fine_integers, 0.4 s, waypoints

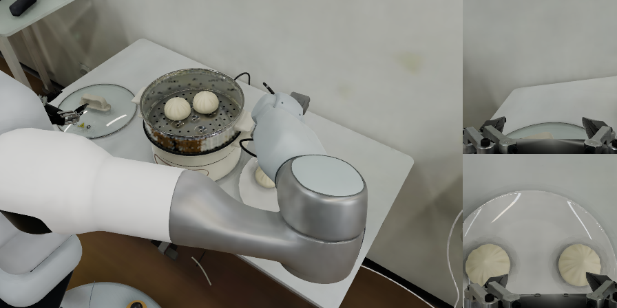R 525 -343 162, 42 -5 -91, 4 -100 7, 90. L 366 347 160, 94 27 -22, 22 -95 -23, 90. Camera -96 -581 966, 53 38 -76, 58 -81 0
52524,-34308,16199,30089,890,6575,9006,36638,34657,15979,-22326,-479,-17225,9040

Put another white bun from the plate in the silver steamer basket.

53228,-41175,9190,29872,407,6695,9028,36638,34657,15979,-22326,-479,-17225,9040
